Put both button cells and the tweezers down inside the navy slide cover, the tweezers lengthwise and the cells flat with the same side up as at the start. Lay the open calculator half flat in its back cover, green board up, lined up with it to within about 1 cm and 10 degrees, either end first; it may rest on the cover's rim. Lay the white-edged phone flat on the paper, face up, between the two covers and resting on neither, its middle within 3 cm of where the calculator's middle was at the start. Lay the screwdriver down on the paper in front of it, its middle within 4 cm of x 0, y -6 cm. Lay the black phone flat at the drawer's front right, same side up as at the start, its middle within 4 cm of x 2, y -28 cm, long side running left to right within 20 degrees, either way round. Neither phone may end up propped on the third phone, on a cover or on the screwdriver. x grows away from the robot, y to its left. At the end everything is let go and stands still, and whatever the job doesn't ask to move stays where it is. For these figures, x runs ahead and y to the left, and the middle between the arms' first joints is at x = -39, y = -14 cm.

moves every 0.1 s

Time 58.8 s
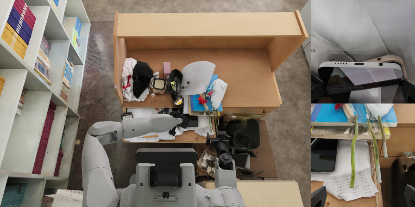C567 R589808333499553585600500501089e574788179 L536834362514595529410500543089e426765315

hold
hold
L501501500499499500471
L501501499499499500471
L501501498499500500483
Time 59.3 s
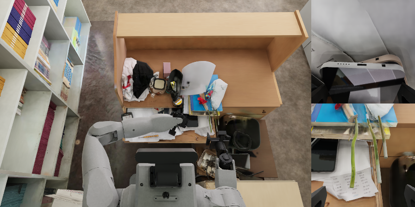C567 R589808333499553585600500501089e574788179 L536834362513595529410500543077e426765315

L501500499500500500485
L501501499500500500485
L500501499500500500485
L500501499
L500500499
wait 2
L500499498
L499497498
L495497492
L492498485
L488497478
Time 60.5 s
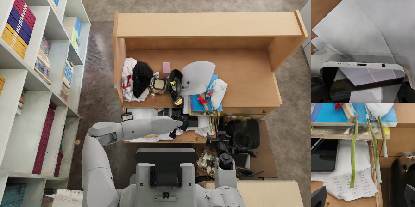C567 R589808333499553585600500501089e574788179 L537834357515595527410501544077e425766314

L481497478
L477495479501498501490e476509482
L475493481501497500490e475509480
L466491488501493500490
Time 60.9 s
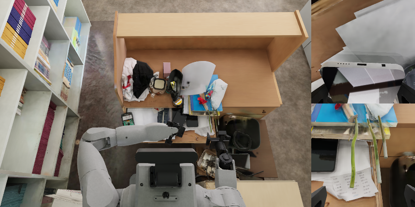C567 R589808333499553585600500501089e574788179 L528834345513595527409501542077e415769307

L455489496501489500490
L442488508502486501490
L435490512502486501490
L431495511501486501490
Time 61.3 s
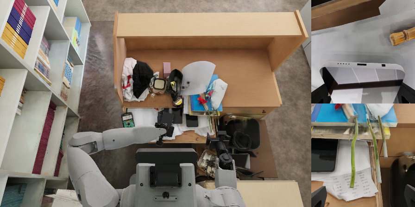C567 R589808333499553585600500501089e574788179 L508831345509595529403501526077e400766300

L431498510501486501490
L438498509501488501490
L446496508501489501490e466489474
L457496508502491500490e474492478
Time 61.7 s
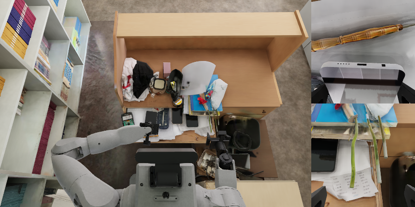C567 R589808333499553585600500501089e574788179 L485831347503595530400500509077e385761290

L466498506502493500490
L479504503501497501490
L488506504
L496506506
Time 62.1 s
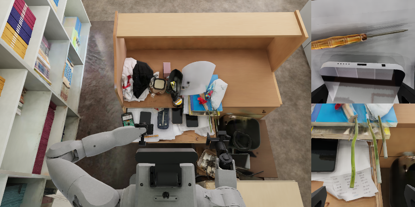C567 R589808333499553585600500501089e574788179 L478834347501595530400500506077e381760286

L498505506
L499503506
L500501505
L499500505
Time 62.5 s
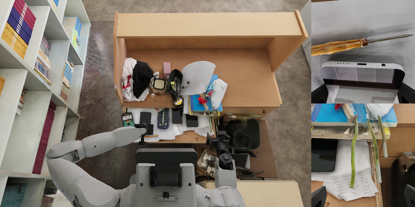C567 R589808333499553585600500501089e574788179 L478836347502595531400500506077e381761286

L499500505
L499499505
L499498504
L499498504
L498498504
L499498504
L499498504
L499499503
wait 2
R496501501 L499500501500499500514
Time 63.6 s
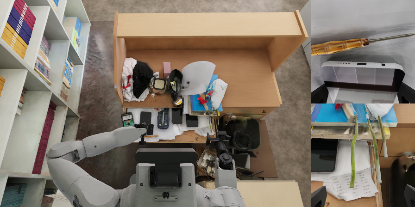C567 R589808333499553585600500501089e574788179 L478837348502595531400500506077e381761286

R492502501499500499500 L499500501500499500510
R482503501498500500500 L500497500500500500507
R473503502497500500500 L501494499
R463505505497500500500 L500491499
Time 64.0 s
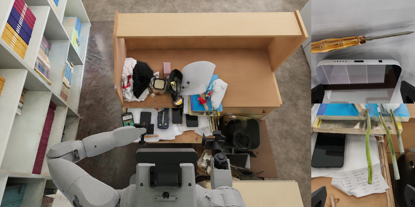C567 R580811332500556583600499501089e571789180 L478836348501595531400499505085e381761286

R457507508497500500500 L500488499
R460514515496500501500 L501479499
R466521522495500501500 L499473499
R478526528495500500500 L496464495
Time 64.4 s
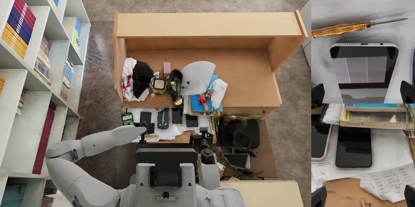C567 R565817337499561579600500501089e564792185 L479830347502595531400500505085e380759286

R485525529496500500500 L493458491
R489520525497500500500 L493461489
R492516520498500500500e504510523 L493467491
R493511513e507506515 L496479492
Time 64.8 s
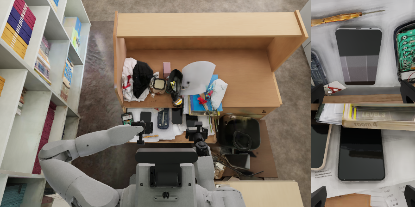C567 R561825346499565576600500501089e562798196 L477816344501595532400500505085e376754286

R496507509499499500500 L497486494e495498495
R501504504 L498493497
R500501502 L499498497
L499503494
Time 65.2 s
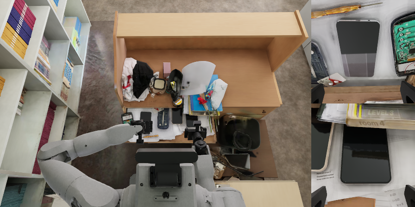C567 R559827348498566575600501502089e564799198 L476811345502594533400500504085e375753285

L500502495
L499501496
L499501495
L500501496
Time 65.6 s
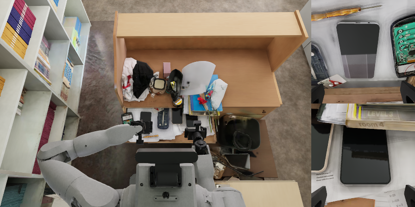C567 R559827348498566575600501502089e564799198 L476811344502595532400500505085e375753285

L500501498
hold
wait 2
R500502511
R501504522501500499500
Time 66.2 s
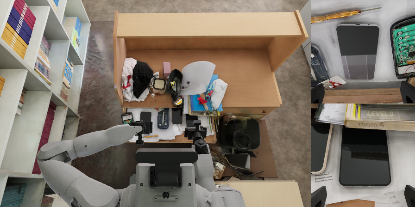C567 R560828350499566575600500502089e564799200 L476811343502595532400500505085e375753285

R500504528
R500504526502499500500
R499504516
R499506511
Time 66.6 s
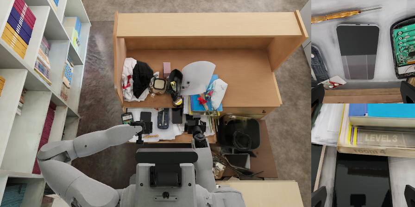C567 R560830359499565576600499502089e564802209 L476811343502595532400500505085e375753285

R499509508
R498510508
R498507507e506501507
R498505504e507501504
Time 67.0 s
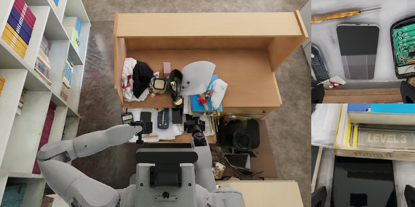C567 R559833361498565576600500502089e565803211 L476811343502595532400500505085e375753285

R500507501
R500507500
R500507500
R500506500
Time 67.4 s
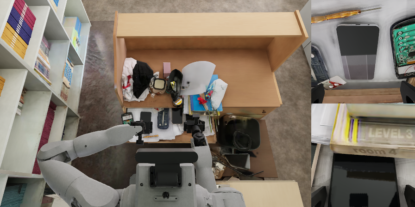C567 R560835361498565576600500502089e566803211 L476811343502595532400500505085e375753285

R500504500
R499502499
hold
hold
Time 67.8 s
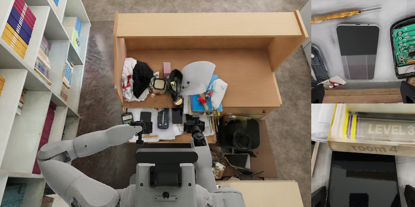C567 R560836361498565576600500502089e566803211 L476811343502595532400500505085e375753285

R499500500500500500471
R499500500500500500471
R500500500500500500481
R500501500500500500481
R500500500500500500481
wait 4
R500498498
R500496497
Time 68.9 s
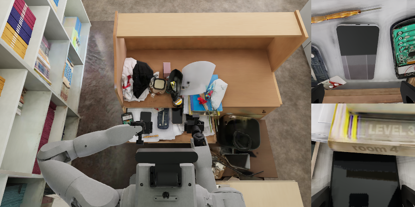C567 R560836361498565576600500502081e566802210 L476811343502595532400500505085e375753285

R500497490
R500497484
R501496472
R501494464501499500490
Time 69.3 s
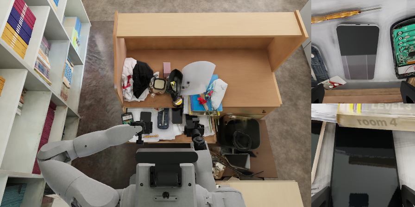C567 R559836353498565576600500503081e567800204 L476811343502595532400500505085e375753285

R501491461501495500490
R501490463501492500490
R501490470501483499490
R499490477501475499490e578478489
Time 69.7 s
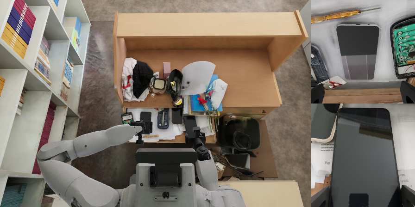C567 R558834340489566574599501514081e575795191 L476811343502595532400500505085e375753285

R498492485500469499490e593477506
R497492488500464498490e601473517
R494494491500459498490e605469530
R494495494500458497490e602468540
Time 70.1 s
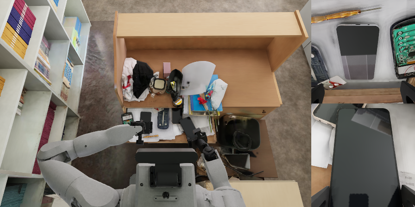C567 R557833336468566568591500542081e599789194 L476811343502595532400500505085e375753285

R497496496500464497490e586472539
R498496500501461496490e583470547
R498497503501457495490e580469556
R499497507502455495490e576468567
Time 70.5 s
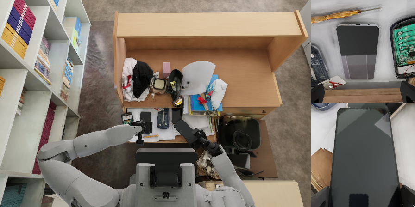C567 R554834335448567553571499570081e618783205 L476811343502595532400500505085e375753285

R501497510503453494490e567470572
R503497512504456494490e556472573
R507496512504466495490e541478560
R507496514504467495490e529483555
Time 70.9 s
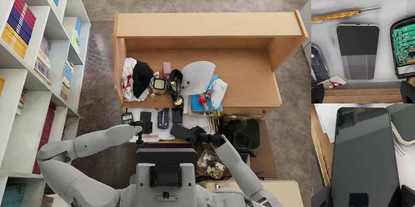C567 R552835336433568528535496594081e632776223 L476811343502595532400500505085e375753285

R506496515504470496490e518489550
R501495516504472498490e509495547
R498494514504478499490e503498538
R499495513503484499490e501500528
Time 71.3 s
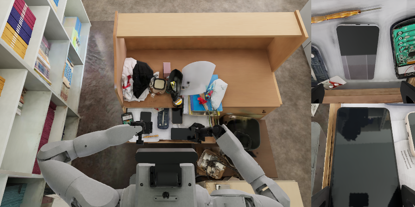C567 R552836338429570509505493600081e636774236 L476811343502595532400500505085e375753285

R501498511502494500490
R500501508
R499503502
R497504500
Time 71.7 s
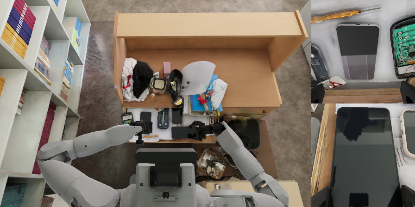C567 R554836341429571507500491600080e635775240 L476811343502595532400500505085e375753285

R497502500
R498502500
R498501499
hold
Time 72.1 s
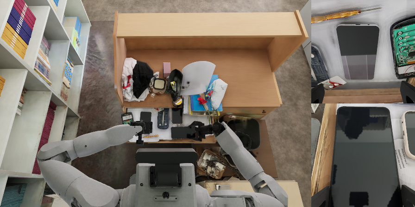C567 R553837341429570506500490600080e635775240 L476811343502595532400500505085e375753285

hold
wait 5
R500499500500500500514
R500499500500500500511
R500500500500500500509
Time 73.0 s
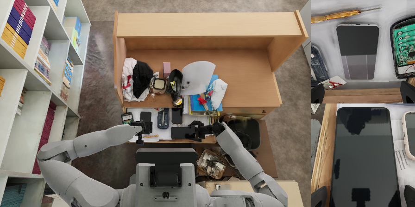C567 R553837341429570506500491600089e635775240 L476811343502595532400500505085e375753285

hold
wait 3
R501497500
R500495500
R500491500
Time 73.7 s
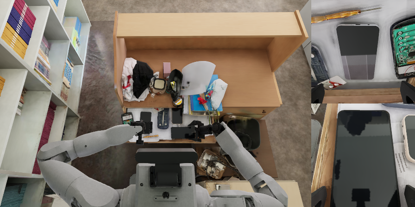C567 R552836340428569506499490600089e635775240 L476811343502595532400500505085e375753285

R501489501
R503481500
R503475499
R508466492
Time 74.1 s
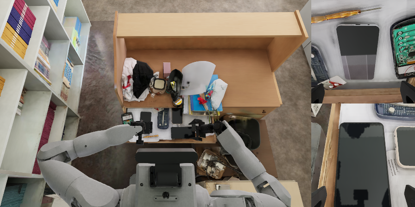C567 R552827340428569507500490600089e638772240 L476811343502595532400500505085e375753285

R514461487
R516466484
R515474484
R509483488
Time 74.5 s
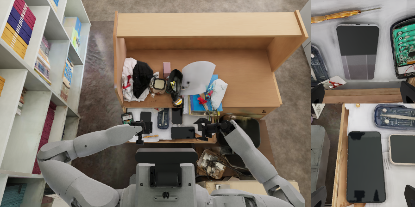C567 R558813337428569507500489599089e646763237 L476811343502595532400500505085e375753285

R505491490
R502497495
R501500497
hold
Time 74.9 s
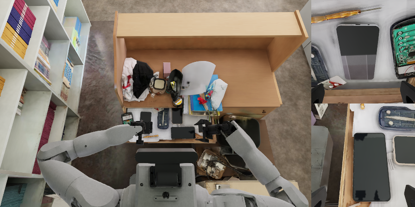C567 R558812334428569506499490600089e647761235 L476811343502595532400500505085e375753285

hold
hold
hold
hold
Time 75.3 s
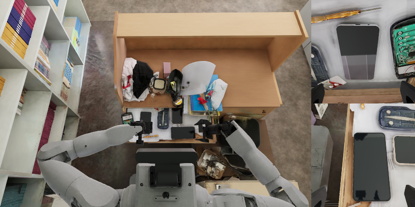C567 R558812334428570506499490600089e647761235 L476811343502595532400500505085e375753285

hold
hold
hold
hold
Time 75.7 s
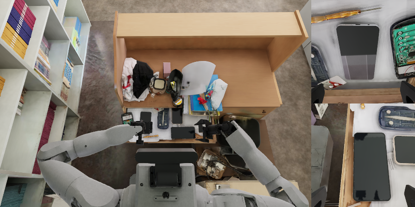C567 R558812334428570506499491600089e647761235 L476811343502595532400500505085e375753285

hold
hold
hold
hold
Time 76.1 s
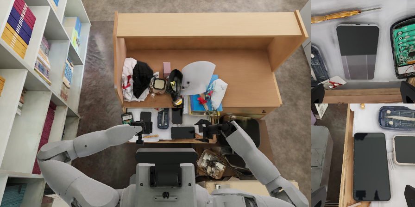C567 R558812334428570506499491600089e647761235 L476811343502595532400500505085e375753285

done
